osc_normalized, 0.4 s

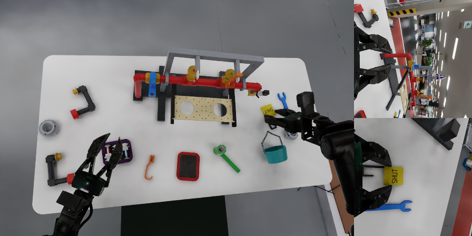R 526 -382 9, 50 13 -86, 30 -95 3, 53. L 420 268 180, 89 -44 -11, -44 -90 0, 29. Camera 306 191 850, 24 -17 -95, -7 -98 16

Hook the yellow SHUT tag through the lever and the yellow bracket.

[-0.004, 0.009, 0.060, 0.001, -0.007, 0.008, 0.30, 0.000, 0.000, 0.000, 0.000, 0.000, 0.000, 0.37]
